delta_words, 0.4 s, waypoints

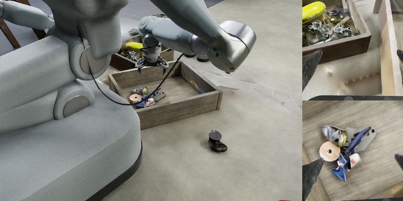R 3 585 1020, 1 90 44, 100 0 -3, 101. L -223 551 1266, 72 57 40, 49 -1 -87, 101. Camera 775, 0 59 81, 100 0 0

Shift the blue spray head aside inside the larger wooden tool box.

R left 3 down 1 away 5 tipnear 1 ccw 1
